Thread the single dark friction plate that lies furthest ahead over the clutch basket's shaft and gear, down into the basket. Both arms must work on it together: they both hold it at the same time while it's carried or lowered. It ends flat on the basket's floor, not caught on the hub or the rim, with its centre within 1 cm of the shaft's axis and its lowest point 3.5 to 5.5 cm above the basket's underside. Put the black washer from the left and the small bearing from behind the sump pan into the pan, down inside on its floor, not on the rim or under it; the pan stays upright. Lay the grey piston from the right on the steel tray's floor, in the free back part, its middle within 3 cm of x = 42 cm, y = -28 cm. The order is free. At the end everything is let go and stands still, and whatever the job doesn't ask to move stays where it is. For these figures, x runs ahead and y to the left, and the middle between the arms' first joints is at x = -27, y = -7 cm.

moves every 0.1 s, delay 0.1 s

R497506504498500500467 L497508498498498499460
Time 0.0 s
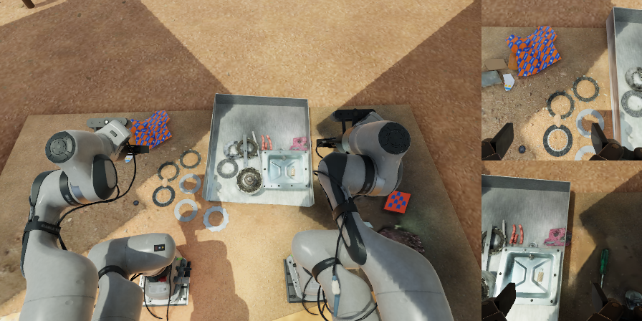C563 R582690361500587549600500500088e570640212 L402692358500588547600499502088e424642210

R493512507497500500467 L493517496496496499460
R484527518493501500470 L484537491492493498460
R478537525490502500481 L478549488489490497462
R474545531488501500491 L474558486487488496472
R473544533488501501500 L474558487487487497482
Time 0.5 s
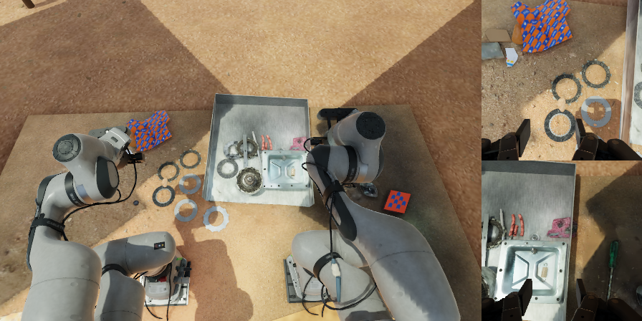C563 R573706370501593536600500498056e570629228 L394712353499595532599495517047e426636217

R473544531488502501500 L474559487487487497492
R473544531488502500500 L474559487487488497500
R473545532488501500500 L474559487486488496500
R473545532488501501500 L473558487486487496500
R475546532488502501500 L474558488486488496500
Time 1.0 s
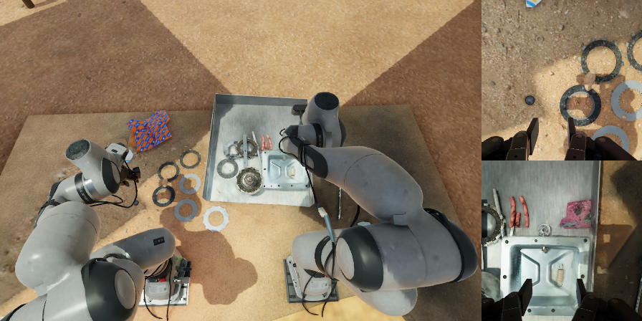C563 R559731385501599514600500496056e569616268 L382744344502600506591496541038e422621245

R478548531488502500500 L474558488487488497500
R482550531491501500500 L479553491489490498500
R485551531494501501500 L483547493492492498500
R491549528 L489540495496496499500
R494548525499501500500 L491538496
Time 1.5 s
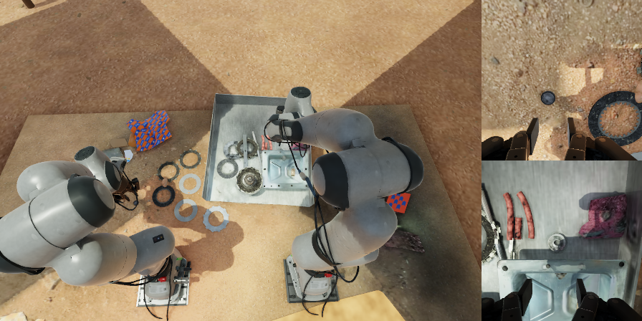C563 R551761401500600499600500494056e565621305 L372773338507599489583501556038e408616281

R497533518 L496530498
R498520512 L498523499
R500504505 L498510501
L499503501
hold
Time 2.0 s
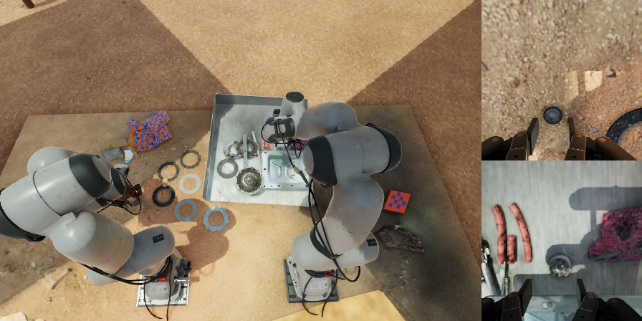C563 R550768405500600499600500493056e563627316 L371781338506599489583501556038e403619292

hold
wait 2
R501508501 L500504499
R502515501 L499509498
R503527502 L499511499
R503531503 L498509500
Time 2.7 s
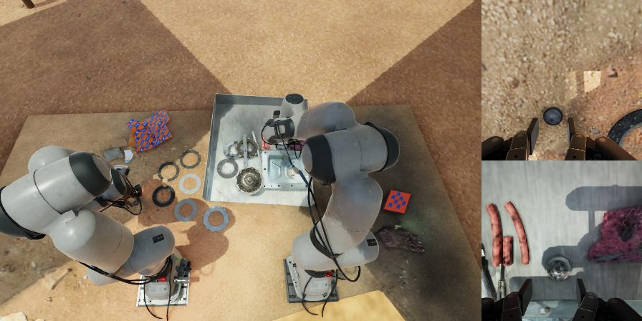C563 R551775405500600499600500493056e563629319 L371784337507599489583501556038e402619293

R502526503 L499504502
R501519502 L500502502
R500512501 L500503501
R500510501 L499503501
R500506502 L499502501
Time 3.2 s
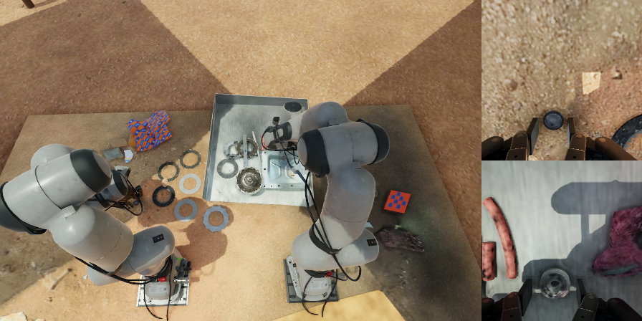C563 R552784406500600499600500493056e563633325 L371785337507599489583501556038e401620295

R500502502
R500499501500500500460 L500501501500499500462
R500500500500500500460 L500501501500499500462
R500500500500500500460 L500501501500500500465
R500500500500500500460 L500501500500500500475
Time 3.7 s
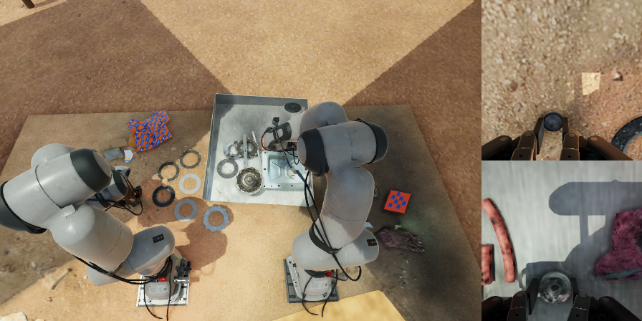C563 R552784406500600499600500493036e563634326 L370785338507599489583500556024e401620296

R500500499500500500464 L500501500500500500476
R500500499500500500464 L500501500500500500476
R500490500500500500464 L501493501
R500481500 L502484502
R500459499 L505464504
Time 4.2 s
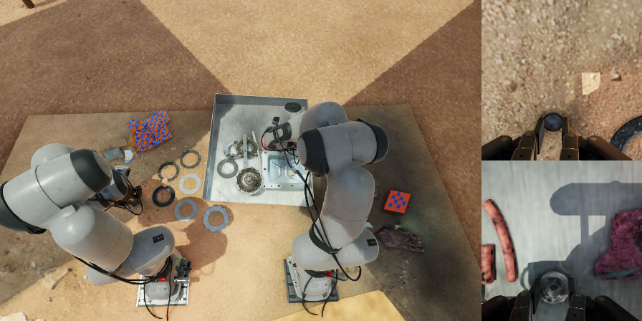C563 R552781406500600500600500493036e563632323 L371782338507599490583500556024e403619292

R500446498 L506451505
R500453498 L505458503
R499471497 L503473501
R499495498 L501493500
hold
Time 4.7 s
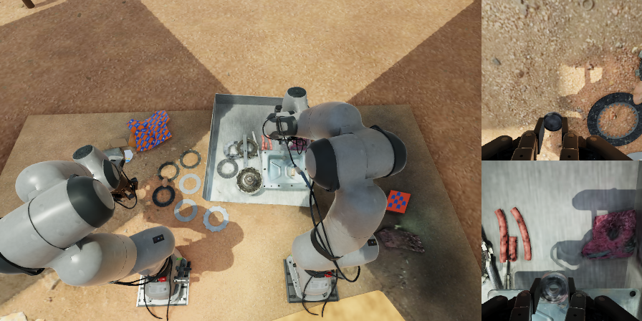C563 R552762406501600500600499493036e564624312 L373765340507599490583500556024e410615276

hold
hold
hold
hold
hold
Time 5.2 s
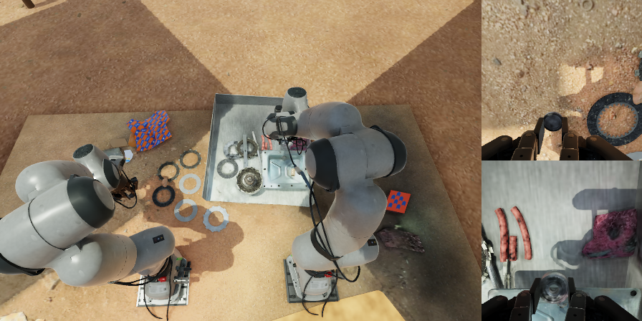C563 R552762406500600499600500493036e564624311 L373765340507599489583500556024e410615276

hold
R499499494500497500490
R499498487500493500490
R499495468500485500490
R499493455501479500490
R499492445501475500490
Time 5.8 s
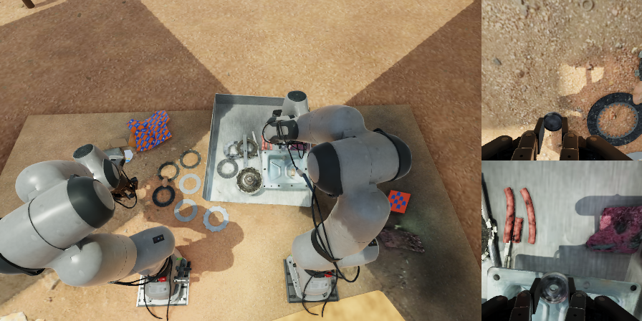C563 R551761395500600499599500514036e564621304 L373765340507599489583500556024e410615275

R499492444501474500490
R500497453500477500490 L504498502
R499501462500479501490 L508495505
R499511474500487501490 L520488513
R499517480501495500490 L528483519
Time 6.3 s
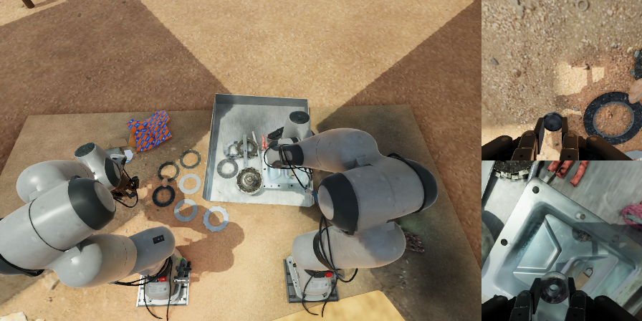C563 R550761372500600499586501552036e565616290 L376763342506599489583501556024e412615274

R500530486 L536478524
R499539489 L538477525
R500535494 L541478525
R500524498 L542480524
R501511500 L542482523
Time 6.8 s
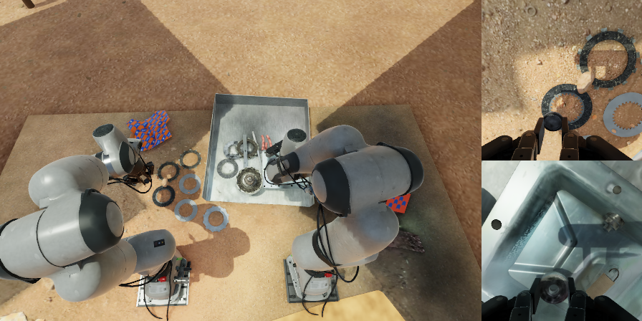C563 R549776367500600500585500553036e564618298 L397752355506599489583501556024e416615269

R501510500 L543483522
R501507500 L546485520501506500490
R501502501 L547487519502513500490
R500499501500500500514 L548490518502516499490
R500499500500500500514 L547492517501517499490
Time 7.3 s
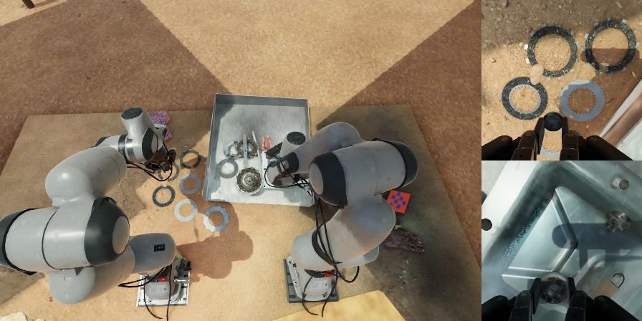C563 R550779367500600500585500553036e564620302 L421744366504600491591500541024e419615270

R501500499499500500514 L549495516501518499490
R500500499499500500508 L550496515502518499490
R501491500 L550496514502517499490
R502482500 L549497514502517499490
R505460499 L550498514502517500490
